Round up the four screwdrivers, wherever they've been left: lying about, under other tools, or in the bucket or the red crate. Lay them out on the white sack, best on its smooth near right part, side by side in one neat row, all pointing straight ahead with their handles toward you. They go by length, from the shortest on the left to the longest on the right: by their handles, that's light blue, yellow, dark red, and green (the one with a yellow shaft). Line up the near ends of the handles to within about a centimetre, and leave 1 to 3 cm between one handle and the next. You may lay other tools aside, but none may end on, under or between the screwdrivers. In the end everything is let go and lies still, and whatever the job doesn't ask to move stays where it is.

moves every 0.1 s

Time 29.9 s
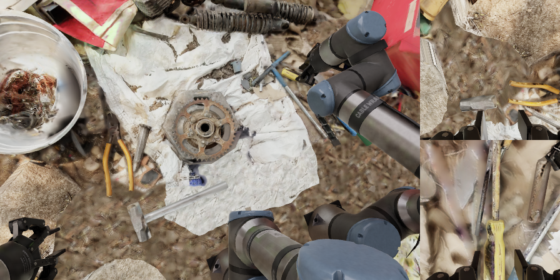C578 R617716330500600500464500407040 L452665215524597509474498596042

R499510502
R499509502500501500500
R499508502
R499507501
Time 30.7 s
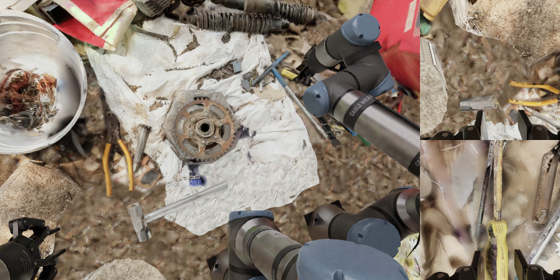C578 R617719330500600499464500407040 L452665215524597509474498596042

R500505500
R500505500
R500504500
R500504500
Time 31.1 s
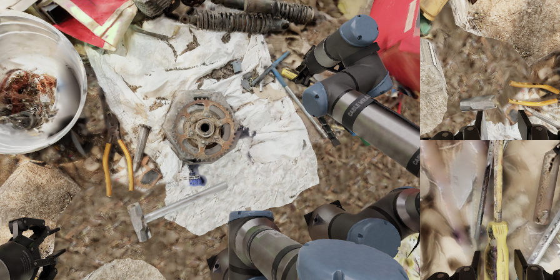C578 R617721330500600499464500407040 L452665215524597509474498596042

R500504500
R500504500
R500504500
R500504500
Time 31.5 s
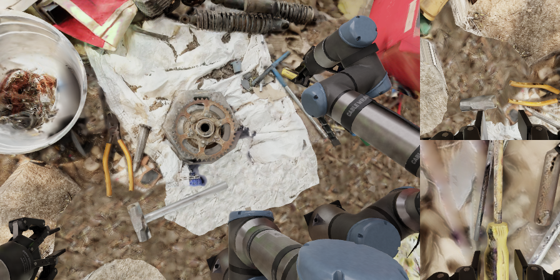C578 R617722330500600499464500407040 L452665215525597509474498596042

R500504501
R500504501
R500503501
R500502500
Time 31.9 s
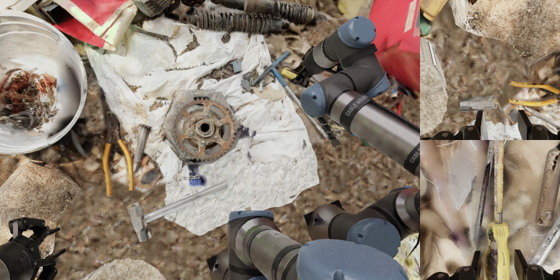C578 R617723330500600499464500407040 L452665215524597509474498596042

hold
hold
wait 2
R500500500500500500460
R500499500500500500460
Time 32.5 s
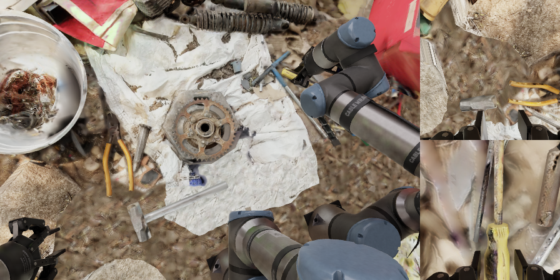C578 R617723330500600500464500407040 L452665215524597509474498596042

R500499500500500500460
R500498500
R500492500500500500472
R500485500500500500472
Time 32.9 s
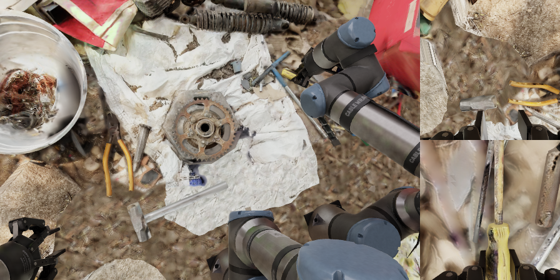C578 R617723330500600499464499407028 L452665215524597509474498596042

R499472498500498500472
R498461495501496500490
R496453485501490500490
R494448475501484500490
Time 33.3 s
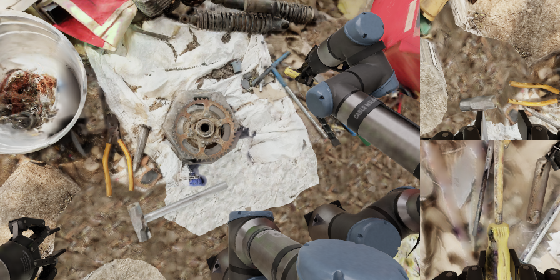C578 R616715329500600499467500406028 L452665215524597509474498596042

R493452472500482500490
R494459470500482500490
R496472478500486500490
R497482485500491500490
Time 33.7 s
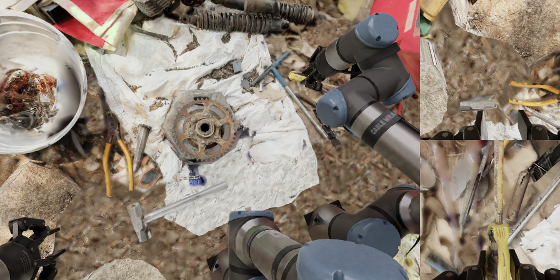C578 R615705322500600500480500402028 L452665215524597509474498596042

R498490492500495500490
R499495496
R499497498
R500498499
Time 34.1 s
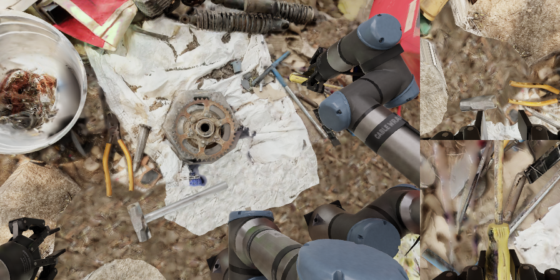C578 R615703321501600500483500401028 L452665215524597509474498596042

hold
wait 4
R498501498500498500490
R494500492500494500490
R488500483500487501490
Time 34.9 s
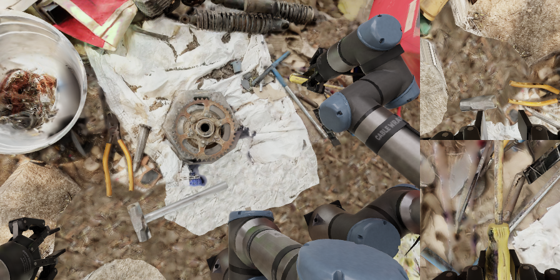C578 R614703320501600499486500401028 L452665215524597509474498596042

R481500472500478501490
R474500461499469501490
R470501449499460501490
R467502439499453501490
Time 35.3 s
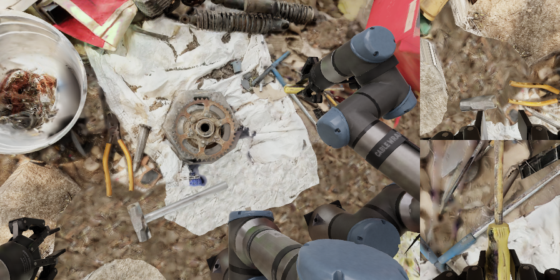C578 R608703312500600499509499400028 L452665215524597509474498596042

R467503429499446501490
R469505422498441501490
R472508417498436501490
R477511415498433501490
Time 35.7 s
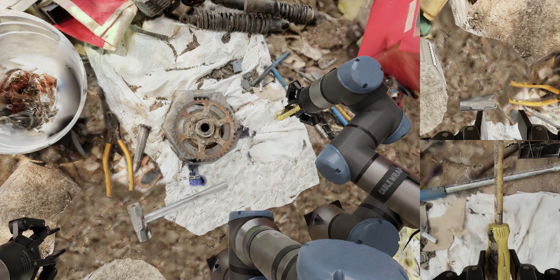C578 R600704294500600498554498416028 L452665215524597509474498596042

R483514415498432501490
R489516416498431501490
R495518419498432501490
R500519424498434501490
